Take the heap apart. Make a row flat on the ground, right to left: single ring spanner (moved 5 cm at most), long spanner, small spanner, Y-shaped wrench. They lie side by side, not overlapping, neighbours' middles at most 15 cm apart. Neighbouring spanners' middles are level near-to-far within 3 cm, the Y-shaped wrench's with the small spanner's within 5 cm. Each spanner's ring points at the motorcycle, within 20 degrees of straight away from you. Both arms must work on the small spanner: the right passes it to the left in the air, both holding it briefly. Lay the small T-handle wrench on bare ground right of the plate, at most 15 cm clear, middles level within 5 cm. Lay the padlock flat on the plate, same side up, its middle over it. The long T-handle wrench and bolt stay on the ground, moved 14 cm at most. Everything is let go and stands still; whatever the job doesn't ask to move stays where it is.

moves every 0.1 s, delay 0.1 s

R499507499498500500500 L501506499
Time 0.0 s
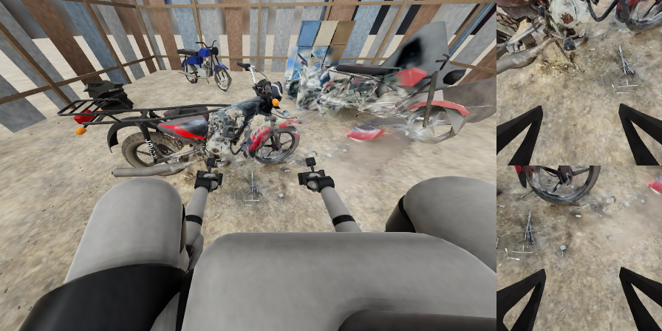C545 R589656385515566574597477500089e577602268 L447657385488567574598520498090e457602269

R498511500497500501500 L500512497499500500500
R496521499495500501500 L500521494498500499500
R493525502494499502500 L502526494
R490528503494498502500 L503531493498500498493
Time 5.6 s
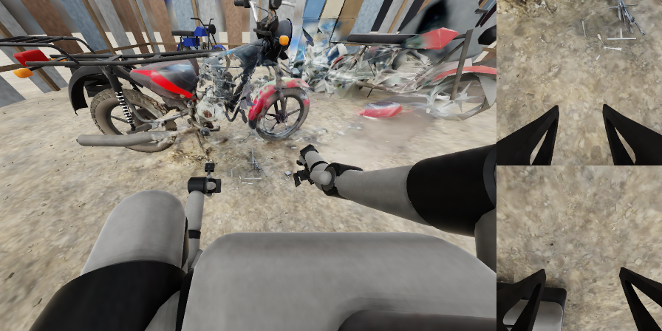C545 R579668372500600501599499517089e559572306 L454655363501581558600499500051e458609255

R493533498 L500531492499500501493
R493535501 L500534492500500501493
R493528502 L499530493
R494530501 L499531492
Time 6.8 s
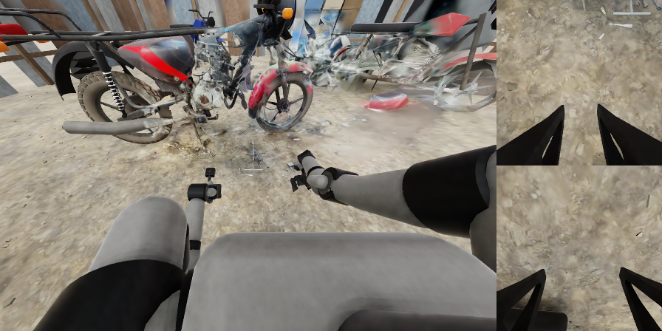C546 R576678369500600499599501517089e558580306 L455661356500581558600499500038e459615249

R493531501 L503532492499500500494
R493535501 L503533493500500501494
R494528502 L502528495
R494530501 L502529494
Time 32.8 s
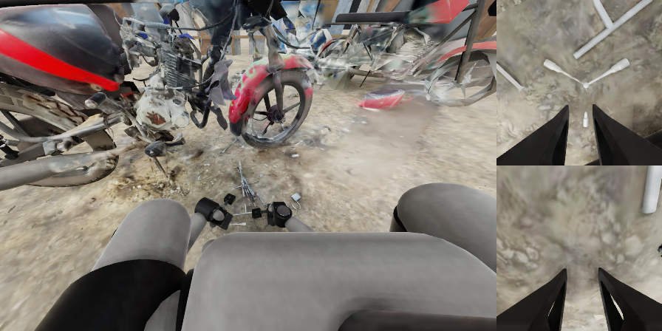C546 R532685325500600499499501600038e577605255 L472670320512596523589500454027e438600240

R499502491
R499503490
R500503489500500500495
R500503489500500499495
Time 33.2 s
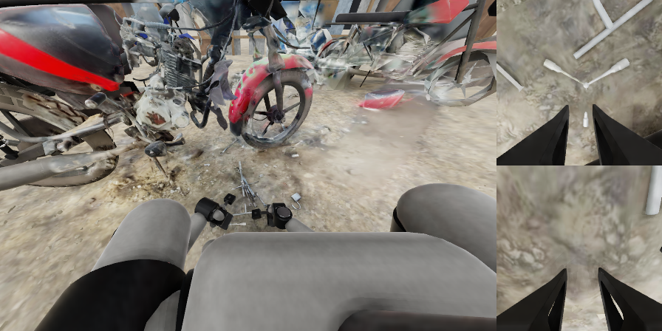C546 R531685323499600499499501600036e577605254 L472670320512596523589500454027e438600240

R499503490
R499503490
R499503491
R499503491
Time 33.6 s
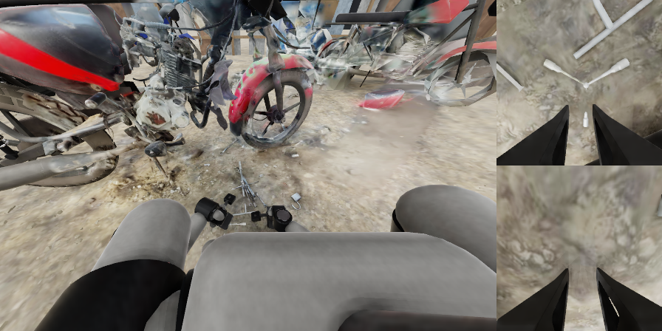C546 R531685321500600499499501600033e578605253 L472670320512596523589500454027e438600240

R499503490
R500502490
R500502491
R499503491500500500495
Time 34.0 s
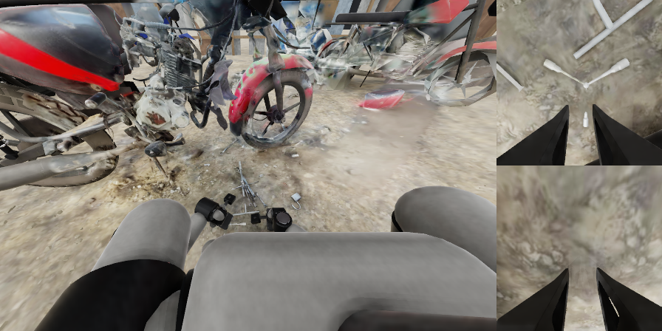C546 R530685318500600499499501600033e578605251 L472670320512596523589500454027e438600240

R499503490500500500495
R499503490
R499503491
R499502491
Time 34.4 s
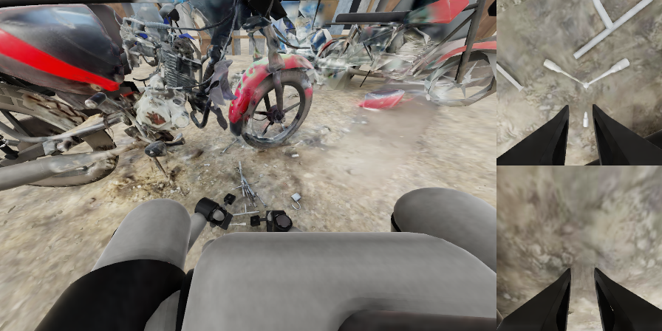C546 R529685315500600499499501600028e579605250 L472670320512596523589500454027e438600240

R499502491
R499503490
R499503490
R499502491
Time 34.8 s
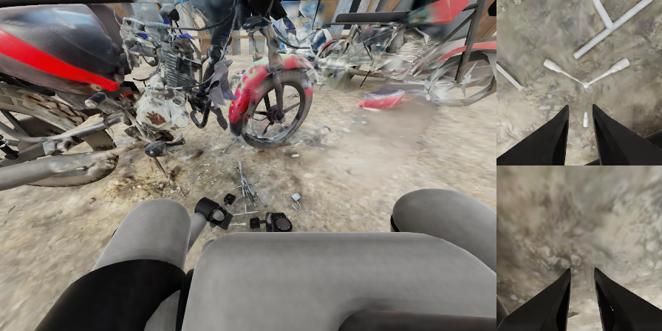C546 R529685313500600499499501600028e579605248 L472670320512596523589500454027e438600240

R500503494
R501504497
R501504498
R501505497
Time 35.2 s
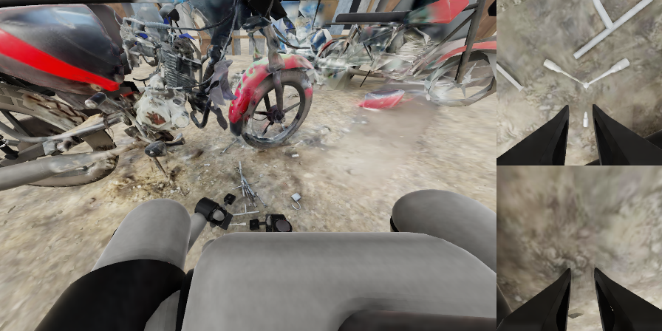C546 R529685312500600499499501600028e579605247 L472670320512596523589500454027e438600240

R500505498
R500505497
R501505497
R501505498
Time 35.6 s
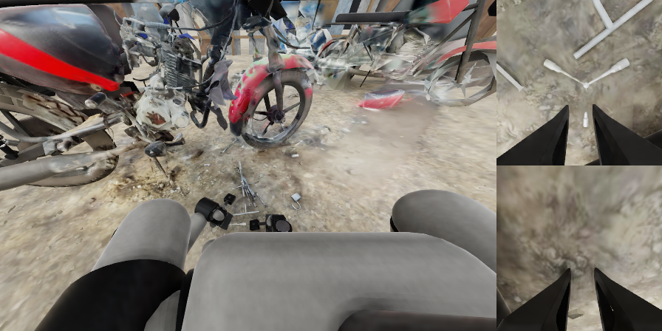C546 R529686312500600499499501600028e579605247 L472670320512596523589500454027e438600240

R501506498
R501506498
R500506498
R499505498
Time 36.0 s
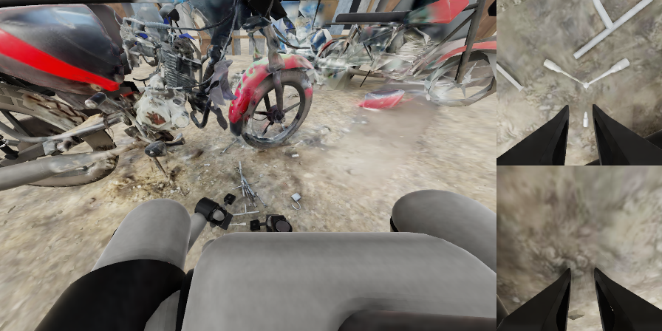C546 R529687311501600499499501600028e579606247 L472670320512596523589500454027e438600240

R498505498
R498505498
R499505498
R499505498
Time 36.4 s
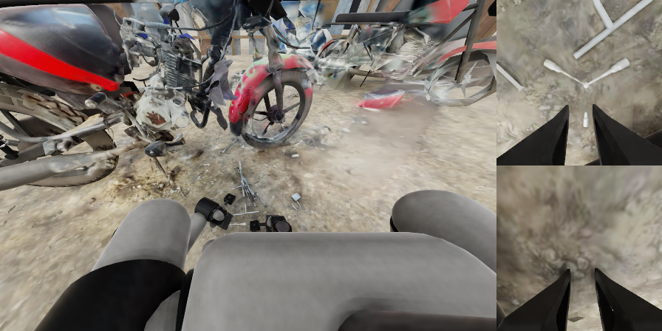C546 R529687311501600499499501600028e579606247 L472670320512596523589500454027e438600240

R500500500
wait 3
R500498499
R500495500
R500495499
R499500499
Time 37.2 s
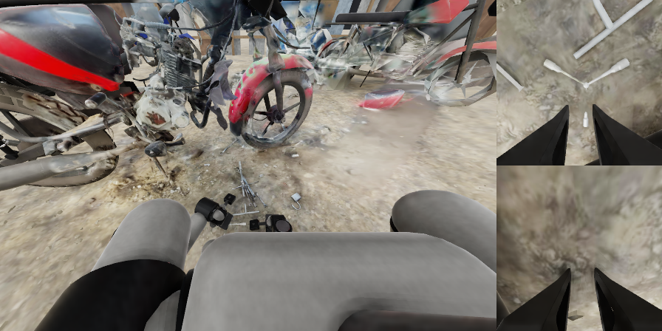C546 R529685312499600499499501600028e579606247 L472670320512596523589500454027e438600240

R496501501500501499500
R495501502
R494501502500502500508
R493502502499502500508
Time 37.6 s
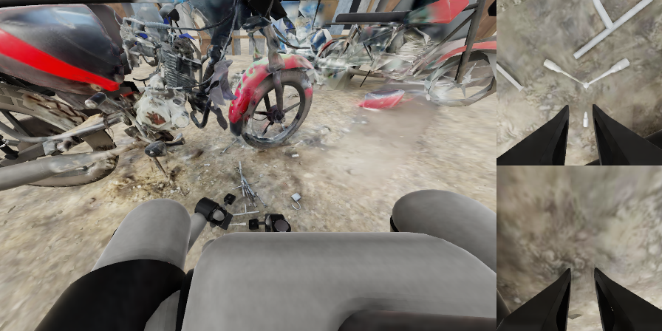C546 R527685312500600500500500600030e578606247 L472670320512596523589500454027e438600240

R494502501499501500506
R493501502500501500506
R493501503500501499506
R494502502
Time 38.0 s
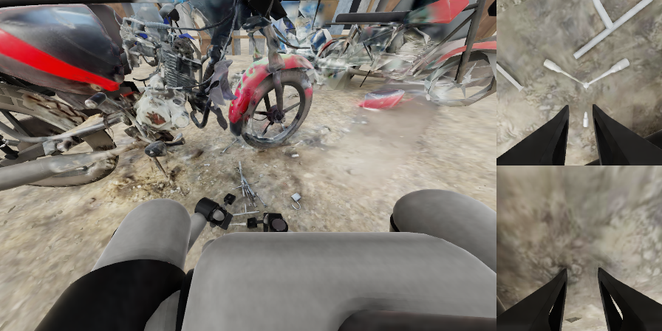C546 R525685313500600500501500600039e576607248 L472670320512596523589500454027e438600240

R494501502500501500505
R494502503500502500505
R494502502
R494501503500502500506
